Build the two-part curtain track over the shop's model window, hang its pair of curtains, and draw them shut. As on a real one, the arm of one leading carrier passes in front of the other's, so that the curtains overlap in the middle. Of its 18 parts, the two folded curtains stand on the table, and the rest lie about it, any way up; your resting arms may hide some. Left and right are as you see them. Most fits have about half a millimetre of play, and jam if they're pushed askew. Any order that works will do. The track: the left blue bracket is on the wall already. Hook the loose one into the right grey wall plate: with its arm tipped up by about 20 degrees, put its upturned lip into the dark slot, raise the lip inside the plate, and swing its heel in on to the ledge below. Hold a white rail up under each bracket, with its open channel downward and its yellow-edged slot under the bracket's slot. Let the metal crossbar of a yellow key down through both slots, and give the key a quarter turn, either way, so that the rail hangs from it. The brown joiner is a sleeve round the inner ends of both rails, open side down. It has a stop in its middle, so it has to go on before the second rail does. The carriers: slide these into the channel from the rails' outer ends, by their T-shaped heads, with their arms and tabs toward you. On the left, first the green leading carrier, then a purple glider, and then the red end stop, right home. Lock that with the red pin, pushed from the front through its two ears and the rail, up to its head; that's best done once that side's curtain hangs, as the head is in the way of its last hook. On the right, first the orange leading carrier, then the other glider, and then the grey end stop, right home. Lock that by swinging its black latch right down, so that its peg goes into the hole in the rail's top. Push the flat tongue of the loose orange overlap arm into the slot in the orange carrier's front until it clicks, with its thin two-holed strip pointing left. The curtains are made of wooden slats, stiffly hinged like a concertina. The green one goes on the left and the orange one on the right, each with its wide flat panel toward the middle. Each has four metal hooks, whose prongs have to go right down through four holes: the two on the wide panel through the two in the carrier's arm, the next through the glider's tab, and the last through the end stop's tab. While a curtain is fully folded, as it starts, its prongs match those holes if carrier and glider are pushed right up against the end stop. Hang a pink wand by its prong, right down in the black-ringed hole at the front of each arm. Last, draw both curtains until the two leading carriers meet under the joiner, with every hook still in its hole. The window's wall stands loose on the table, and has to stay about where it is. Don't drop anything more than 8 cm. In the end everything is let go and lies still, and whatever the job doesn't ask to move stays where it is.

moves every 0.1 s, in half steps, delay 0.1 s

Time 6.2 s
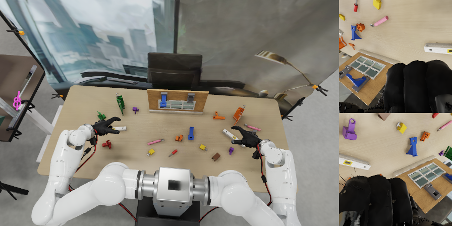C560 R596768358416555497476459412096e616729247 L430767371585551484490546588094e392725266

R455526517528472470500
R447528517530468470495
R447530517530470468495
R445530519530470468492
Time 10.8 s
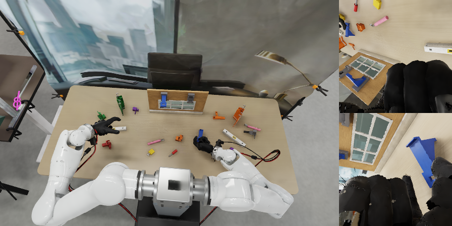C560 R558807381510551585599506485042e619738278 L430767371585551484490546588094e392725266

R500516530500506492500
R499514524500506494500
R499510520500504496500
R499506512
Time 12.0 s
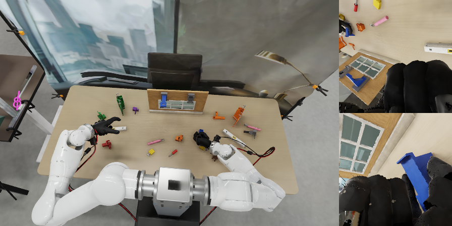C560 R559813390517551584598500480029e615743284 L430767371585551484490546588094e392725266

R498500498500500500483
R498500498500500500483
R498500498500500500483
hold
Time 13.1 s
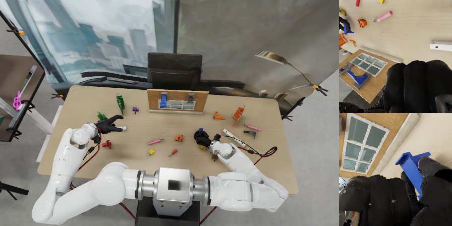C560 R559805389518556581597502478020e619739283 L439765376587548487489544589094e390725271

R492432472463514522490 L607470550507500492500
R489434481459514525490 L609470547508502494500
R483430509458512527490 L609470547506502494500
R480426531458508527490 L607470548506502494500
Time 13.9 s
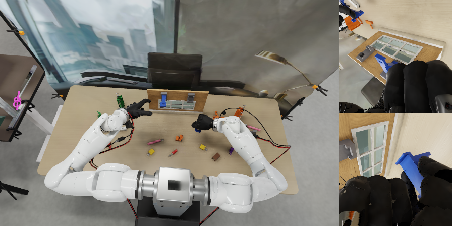C560 R551782395499595532592513463020e616736300 L478754396591540493491537592094e393732299

R461436611484478503490e447436655 L607466552507500492500
R460440603490472495490e441404652 L609466551507500490500
R471446578495468484490 L607468552506500492500
R475450556499466480490 L605468552506500492500
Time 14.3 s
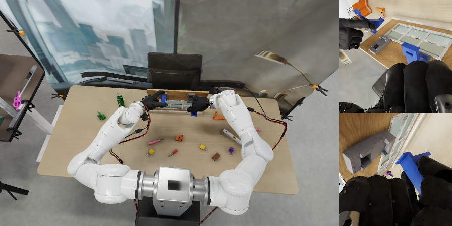C560 R541770416494598519598509483020e604725329 L502747408594535496492533594094e409744316

R484464531501474484490 L595472546506500492500
R491476517503484488490 L583478541506498494500
R498492504502492494490 L558484531
R498496502e500478506 L541488520502500496500
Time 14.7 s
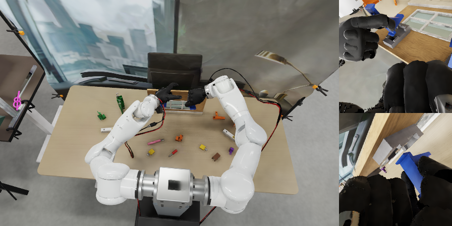C560 R539765420500598519600501496020e596714340 L517743415595531498493529595094e421747326

Re502482504 L517494511
R508500504 L506500502
R506498504
R502498502
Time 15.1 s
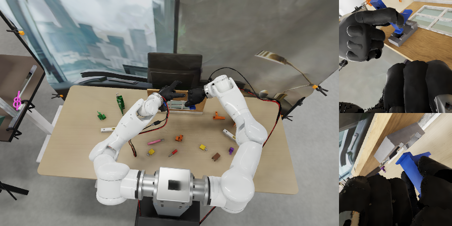C560 R539765420500598519600500497020e596712341 L521741417596529498493529595094e425747329

hold
hold
hold
hold
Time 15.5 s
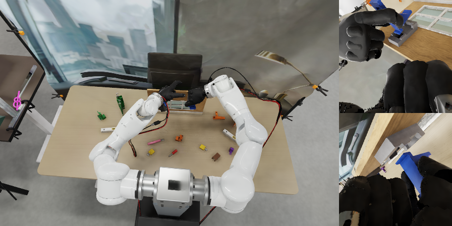C560 R539765420500598519600501497020e596712340 L521741417596529498493529595094e425747329

R500500502500506498490
R500500504500510496490
R498498502498510496490
R498498502498510496490
R498498504498510498490
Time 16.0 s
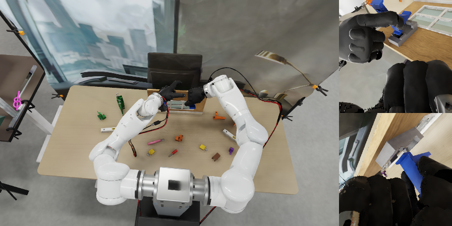C560 R539765421505598519599497490020e597712340 L521741417596529498493529595094e425747329

R498498504498510498490e508490498
R498500506500506498490e504480504
R504502508
R502502508
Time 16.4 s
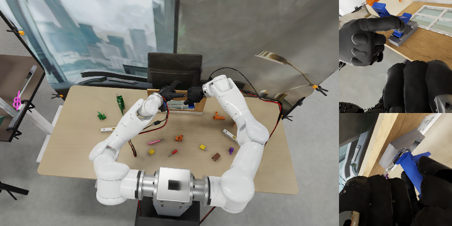C560 R539764422506598518599496485020e597711340 L521742417596529498493529595094e425747329

R501500510
R501500512
R501500512
R501500510e491478511
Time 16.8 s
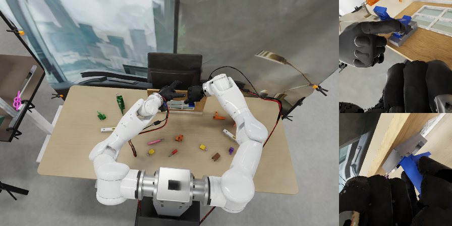C560 R539764424507598518599496485020e596710341 L521742417596529498493529595094e425747329

R501502510e491476511
R502500506
R500496502
R500494500502500500490
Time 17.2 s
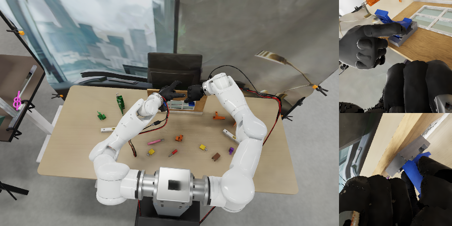C560 R539764425507598518599496485020e595707343 L521742417596529498493529595094e425747329

R500494500
R500496500508500500490
R500500500514500499490e527492486
R500502496514500501490e531492484
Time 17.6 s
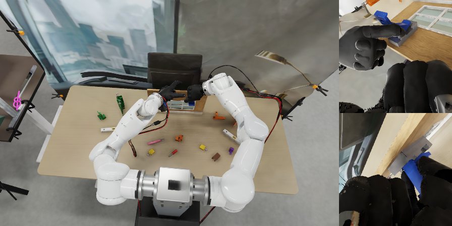C560 R539763426507597522599496484020e597707341 L521742417596529498493529595094e425747329

R502504496514498497490
R500504496514500499490
R500504496514500499490
R500504496512500499490
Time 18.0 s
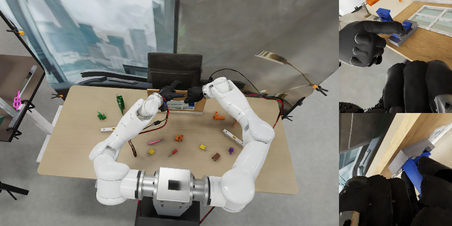C560 R539764426508594533599497484020e602706338 L521742417596529498493529595094e425747329

R500502498510500499490
R500502498510500501490
R500502498510498501490
R500504498510498499490e513498491
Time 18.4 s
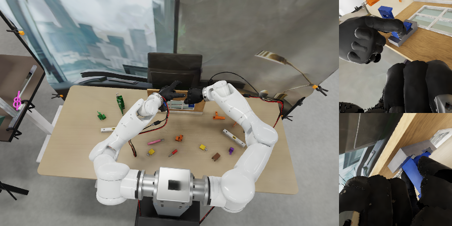C560 R539764425508591540599499484020e605708336 L521742417596529498493529595094e425747329

R500504498510500499490
R500504498510500499490
R500504498510500499490
R500504498508500500490
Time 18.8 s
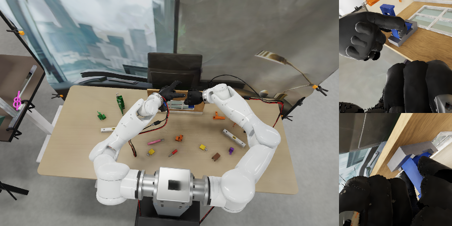C560 R539764425508588547599500484020e607708334 L521742417596529498493529595094e425747329

R500504500
hold
hold
hold
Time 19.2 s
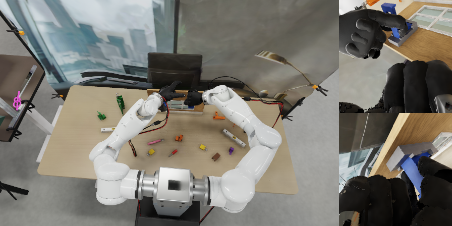C560 R539765425508587549599500484020e608708333 L521742417596529498493529595094e425747329

hold
R500500500500500500516
R500500500500500500516
R500502500500500500513
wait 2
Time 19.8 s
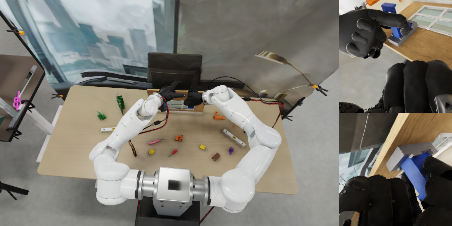C560 R539765425508587549599500484030e609708332 L521742417596529498493529595094e425747329

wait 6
R497482490
R497464482
R512444461494506504500
R527436444486510507500
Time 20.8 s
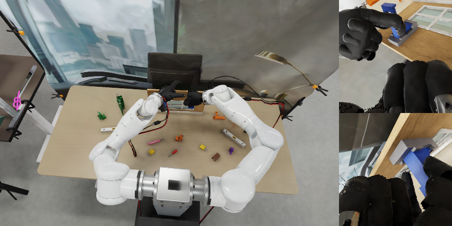C560 R539761422508588548599500483030e611708330 L521742417596529498493529595094e425747329

R521456419477516511500
R508478399471522516500
R483514391469520516505
R464536396473518514505
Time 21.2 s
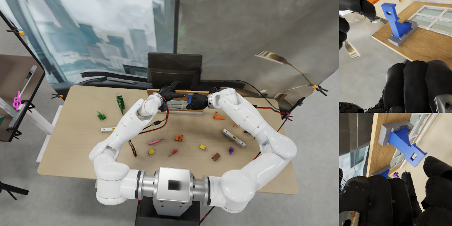C560 R541754405504595530595505469031e619707321 L521742417596529498493529595094e425747329

R446552403475514512505
R440558409477514511500
R435564418479514511500
R431570420477512509500
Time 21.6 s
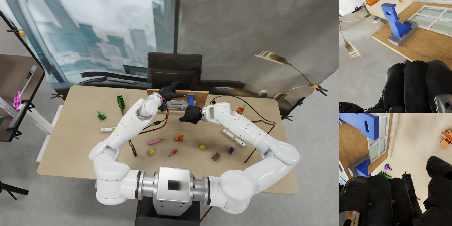C560 R531763388498599514590508456036e622711316 L521742417596529498493529595094e425747329

R427574424477510509500
R424574431479510511500
R422576435479510511506
R420578439479510509506
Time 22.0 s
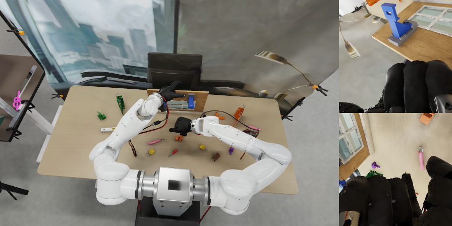C560 R516777375491600500584508447037e618719317 L521742417596529498493529595094e425747329

R417580447479512509505
R417582453477512509500
R415584461477512509500
R416586471477514511500
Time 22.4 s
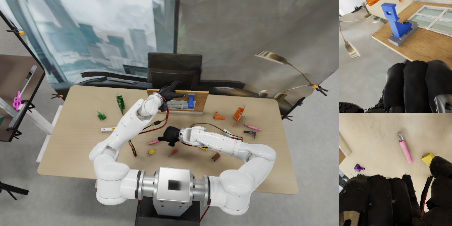C560 R497794365482597485578505437042e607732321 L521742417596529498493529595094e425747329

R425578483477514511500e432566500
R433572492479512509500e434558498
R450548501484510507500
R468532504490506505500
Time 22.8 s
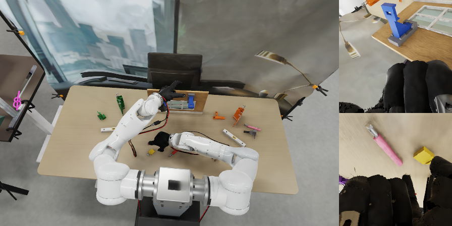C560 R484808363474593474572501431042e596742322 L521742417596529498493529595094e425747329

R486516505496504502500
R496506500
hold
hold
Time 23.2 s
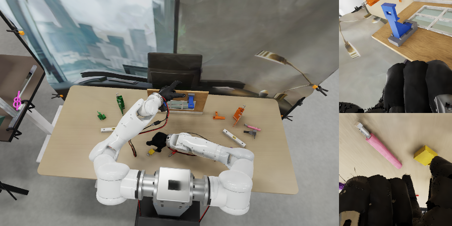C560 R482810364473592473571500429042e592745322 L521742417596529498493529595094e425747329

hold
R494516494500500500496
R489528489
R491532487
R493526488
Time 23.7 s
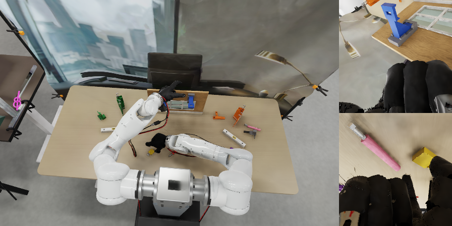C560 R480813363472592473571500429041e591746321 L521742417596529498493529595094e425747329

R496522492
R496518492
R498518492
R498516492
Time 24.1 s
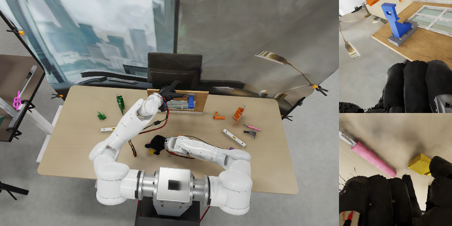C560 R479816362472592473571500429041e589747321 L521742417596529498493529595094e425747329

R498518494
R498514494
R498510496500500498460
R500504498500500498460
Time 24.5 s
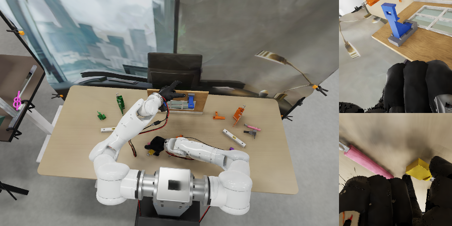C560 R479819361472592473571500429032e588748321 L521742417596529498493529595094e425747329

R502504500500500498481
R502504500500500500481
R502504498500500500481
R504504498
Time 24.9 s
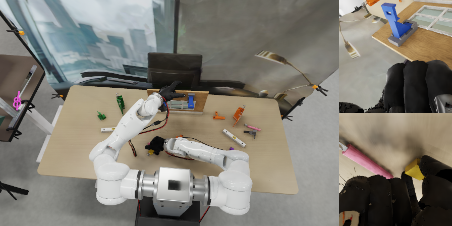C560 R478819361472592473571500429023e588748321 L521742417596529498493529595094e424746329

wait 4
R502478500 L486504503498512506500
R502452500 L474508504497522512500
R496428498516496501490 L453510515495532518500
R492416496532492502490 L447512513493542520500
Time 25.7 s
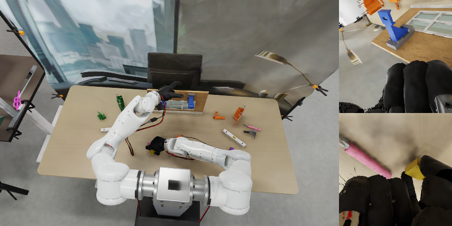C560 R480814360474593474571500430023e591747321 L518743417593534485504531595094e422743332

R498416492542486499490 L437512520493542522500
R502416498548484497490 L439512520493542522500
R507410514550486495490 L445510519495538518500
R507406524550486495490 L455506517495532516500
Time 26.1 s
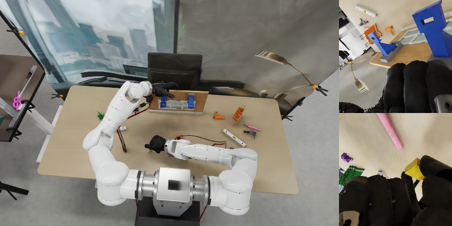C560 R481797360479598506578520441023e598741322 L506746419574547453531538587094e421731340

R512400539550484493490 L471506512495522512500
R515400547547484489490 L481502511496514508500
R518398561549486487490e521458517 L490500505498508504500
R520398567549484487490e521458515 L498498502
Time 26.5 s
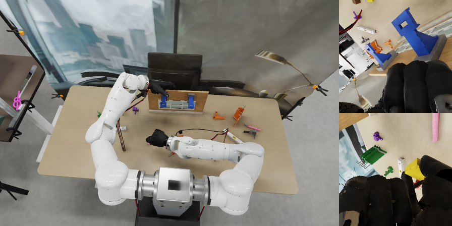C560 R484779369485592537586531460023e603732326 L501747420565550443538543582094e425726346

R523400577547486487490
R523402583549488485490
R521408587549488483490
R521416589547488481490
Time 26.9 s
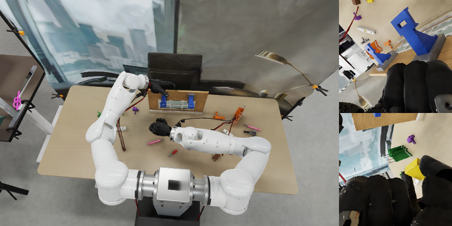C560 R489763382489578561592531477023e605724329 L501747420565550443539543582094e425725346

R524428591547492477490
R523438589547494475490
R517458583544494473490
R513472579544494473490
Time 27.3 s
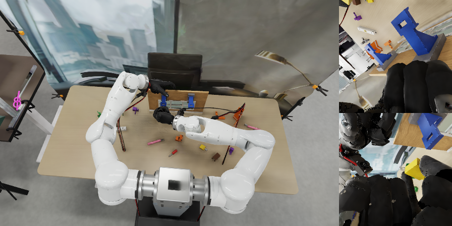C560 R495750403498551586598517492023e605716333 L501747420565550443539543582094e425725346

R508492566539496476490e481492517
R505504554533498478490e479500515
R500510532521500483490
R497510518513500489490
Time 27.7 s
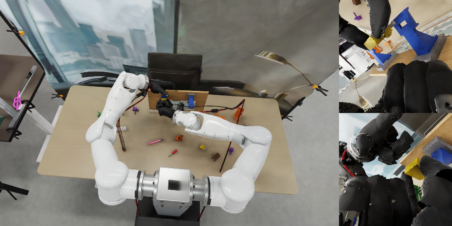C560 R497750413503531595600503496023e602714336 L501747420565550443539543582094e425725346

R493500508508498496490
R494498502
R494492500
R494492498
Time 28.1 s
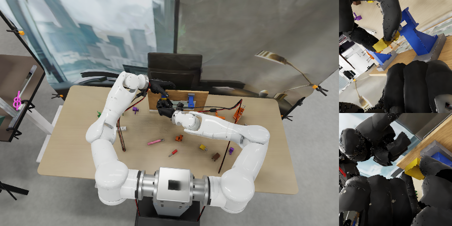C560 R497752415504527596600500496023e601714337 L501747420565550443539543582094e425725346

R494492498
R496494500
R496496500
R498496500
hold
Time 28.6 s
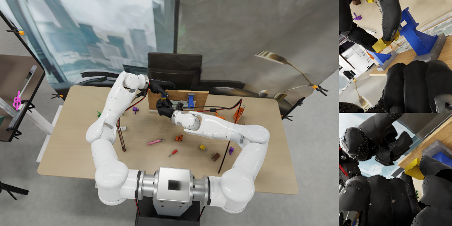C560 R496751415503527596600500497023e601714337 L501747420565550443539543582094e425725346

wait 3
R500504498498502506490
R500508496497504512490
R500514496496504508490
R502514498
